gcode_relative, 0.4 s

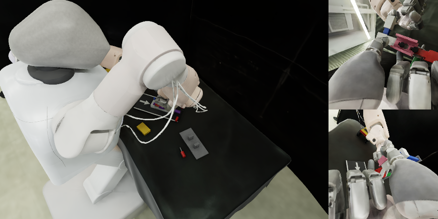R 350 -41 256, -23 97 -10, 4 11 99, 31, tips -46 -77 199, -43 -115 198, -22 -78 97, -3 -80 91, 16 -85 80. L 412 17 240, -31 -86 41, 64 -51 -58, 34, tips -45 76 196, -43 118 197, -25 78 97, -3 80 93, 15 86 83. Camera -18 -594 950, 36 49 -79, 80 -61 -1

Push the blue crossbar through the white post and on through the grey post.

T1 G91 G1 X-4.2 Y-2.8 Z0.0 A0.0 B0.0 C0.0 S33.5
T2 G91 G1 X-1.7 Y-0.9 Z-0.3 A0.0 B-0.1 C-0.1 S35.5
